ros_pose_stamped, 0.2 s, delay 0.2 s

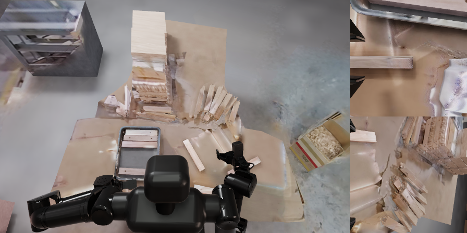R 361 -320 260, 79 25 -56, 30 -96 -1, 107. L 126 298 88, 1 0 -100, -99 -16 0, 50. Camera -89 -27 1428, 48 0 -88, 2 -100 1
right_pose: {position: {x: 0.3607, y: -0.3199, z: 0.2600}, orientation: {x: -0.873, y: -0.129, z: -0.464, w: 0.075}}
right_gripper: {position: 0.1074}
left_pose: {position: {x: 0.1257, y: 0.2982, z: 0.0879}, orientation: {x: -0.760, y: 0.650, z: -0.003, w: 0.001}}
left_gripper: {position: 0.0499}

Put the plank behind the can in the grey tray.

left_pose: {position: {x: 0.1205, y: 0.2992, z: 0.0856}, orientation: {x: -0.763, y: 0.646, z: -0.001, w: -0.003}}
left_gripper: {position: 0.0497}
